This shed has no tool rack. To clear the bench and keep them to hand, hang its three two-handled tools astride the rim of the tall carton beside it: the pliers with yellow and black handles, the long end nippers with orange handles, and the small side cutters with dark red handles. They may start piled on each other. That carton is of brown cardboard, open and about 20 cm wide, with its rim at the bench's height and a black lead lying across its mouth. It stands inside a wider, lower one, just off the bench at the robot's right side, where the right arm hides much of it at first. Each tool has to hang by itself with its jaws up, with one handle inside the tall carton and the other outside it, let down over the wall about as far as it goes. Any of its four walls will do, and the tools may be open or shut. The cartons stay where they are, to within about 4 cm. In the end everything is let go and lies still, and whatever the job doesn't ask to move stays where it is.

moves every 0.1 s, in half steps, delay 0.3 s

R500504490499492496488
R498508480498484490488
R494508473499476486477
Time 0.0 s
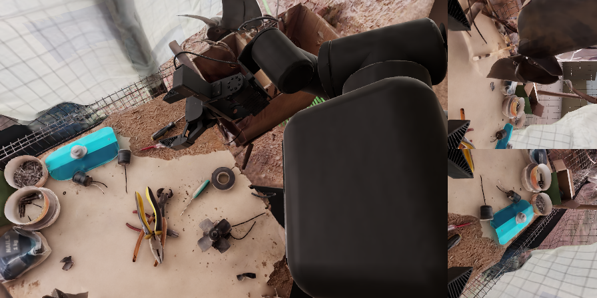C568 R455658330418557502502499600108e579644342 L465657215407525529529499596108e601607181

R489504467499470486483e433484575
R487504468499468486477e431468592
R491512473503468483485
R491512465503466483490
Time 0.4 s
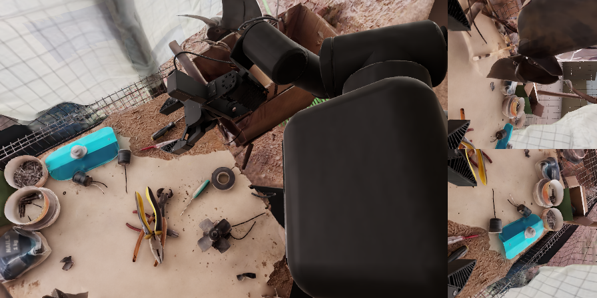C568 R455661324423564490488502599091e572645346 L465657215407525529529499596108e601607181

R491508463503466483500e418456570
R491510463505466483500e419442574
R491514467507466482500
R492512463507466482500
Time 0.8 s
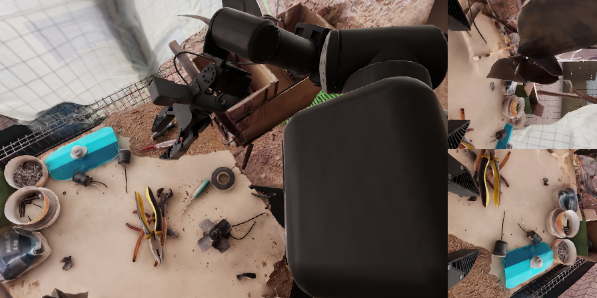C568 R455663316437572473465505594072e558639359 L465657215407525529529499596108e601607181

R492508463507466484500e411448532
R492508461509466486500e412442530
R492512469511466485500
R493510465511466485500
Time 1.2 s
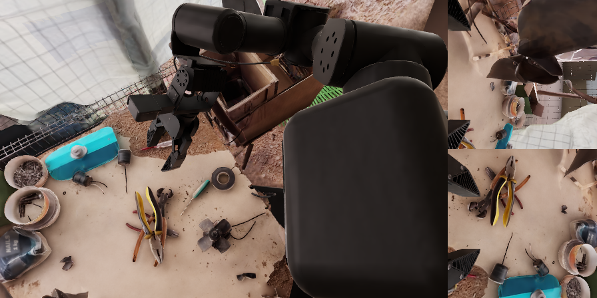C568 R454666308455580461445509583072e541630369 L465657215407525529529499596108e601607181

R491508463512466487500
R492510463512466487500
R493510465514466487500
R494510462514466489500e417432484
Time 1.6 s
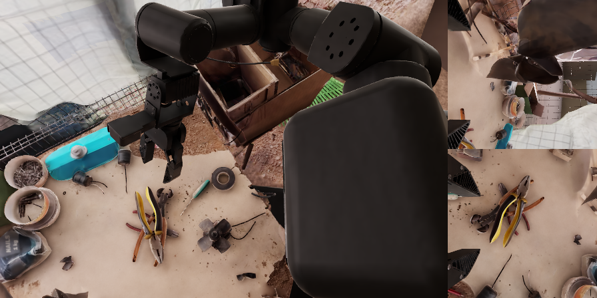C568 R454669301474587458428511568072e525621371 L465657215407525529529499596108e601607181

R492508463514464491500e418426480
R492510469516464491500
R491510467516466491500
R493512465516466491500
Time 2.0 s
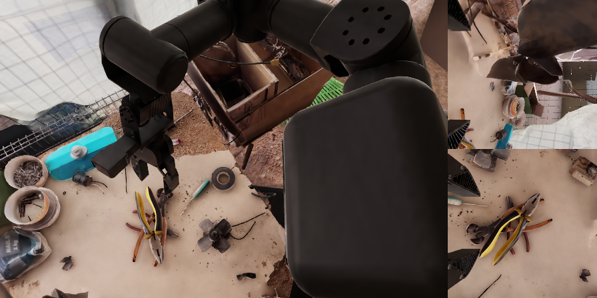C568 R454672293493592461414514550072e509610369 L465657215407525529529499596108e601607181

R493512465517466493500e432430444
R493514467517464494500e435430440
R492512471519464494500
R494516471520466496500
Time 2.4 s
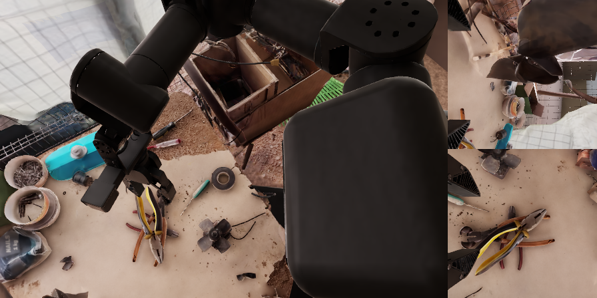C568 R453674285508595470406517529072e495598360 L465657215407525529529499596108e601607181

R493518467520466496500
R493522467520466496500
R492524469518466498500
R494526473516468499500
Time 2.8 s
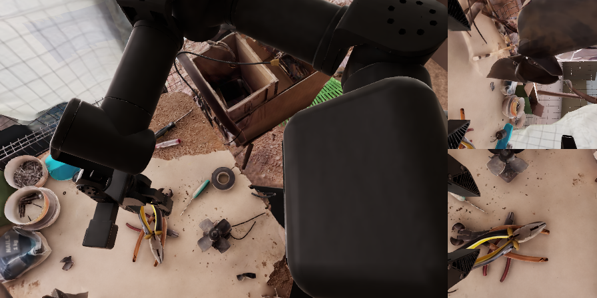C568 R452677278518597485402520507072e484588347 L465657215407525529529499596108e601607181

R495524476514472499500
R494520481512478500500
R496512491508488500500
R496510493506492501500
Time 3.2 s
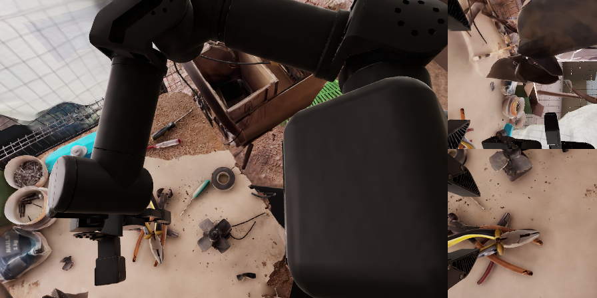C568 R451682271522598501403522487072e478584332 L465657215407525529529499596108e601607181

R496510493506490501500
R498510490506488501500e498514478
R496508491506490501500e498518482
R504512487504492499500
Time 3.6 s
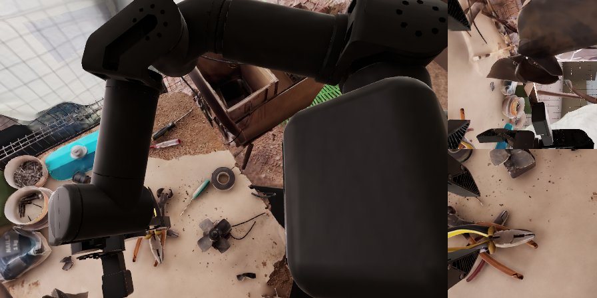C568 R451685269522597508405523479072e476584325 L465657215407525529529499596108e601607181

R501512485504490499500
R500510492504490499500
R502506498
Re500510502
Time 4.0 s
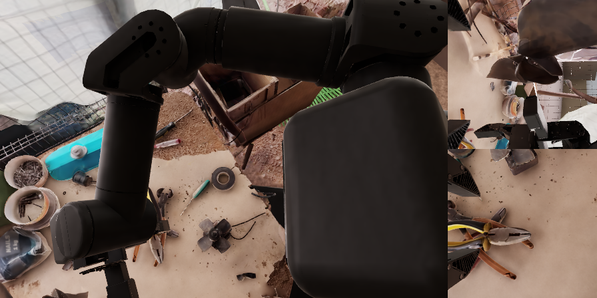C568 R450686267520597513407523473072e476586321 L465657215407525529529499596108e601607181

Re500510502
hold
hold
hold
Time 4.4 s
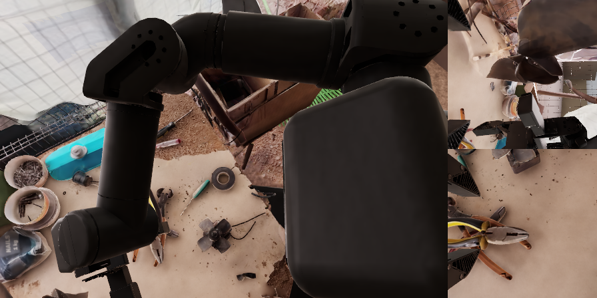C568 R450687266520597516408524470072e476586319 L465657215407525529529499596108e601607181

hold
R496508501500500510500
R494518501502500518500
R498528500501498526494
R496530501500496529494
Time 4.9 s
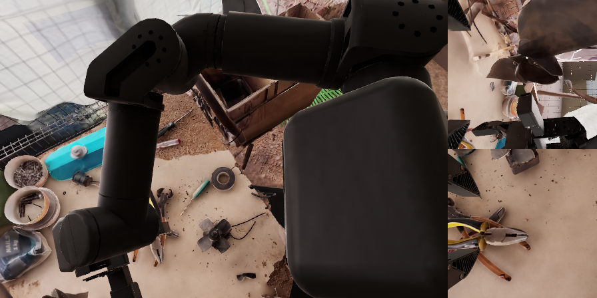C568 R450688266518597515407522470072e476587319 L465657215407525529529499596108e601607181

R506522501500496518500
R504518501500498510500e506532507
R502518500e507532503
R508522498500502500500
